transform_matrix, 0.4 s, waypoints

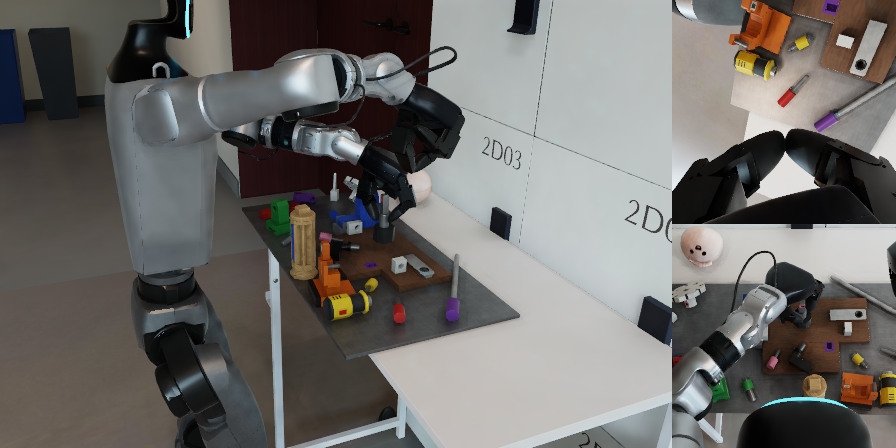R 331 -163 221, -23 -7 -97, 94 26 -24, 0, tips -13 83 122, -12 91 121, -50 44 58. L 369 4 77, -17 -18 -97, 73 -68 -1, 15, tips 7 73 122, 10 95 128, 46 41 54. Camera -90 -920 514, 34 85 -40, 93 -37 1
right matrix: -0.273 0.935 -0.227 0.331 0.962 0.263 -0.071 -0.163 -0.007 -0.237 -0.971 0.221; gripper: 0.000; thumb: -0.013 0.083 0.122; index: -0.012 0.091 0.121; middle: -0.050 0.044 0.058
left matrix: 0.657 0.734 -0.173 0.369 0.712 -0.680 -0.177 0.004 -0.247 -0.006 -0.969 0.077; gripper: 0.015; thumb: 0.007 0.073 0.122; index: 0.010 0.095 0.128; middle: 0.046 0.041 0.054

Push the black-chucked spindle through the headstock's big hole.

right matrix: -0.270 0.936 -0.226 0.331 0.963 0.262 -0.068 -0.162 -0.004 -0.236 -0.972 0.221; thumb: -0.013 0.084 0.121; index: -0.012 0.092 0.121
left matrix: 0.653 0.735 -0.184 0.369 0.712 -0.678 -0.182 0.004 -0.259 -0.012 -0.966 0.069; gripper: 0.000
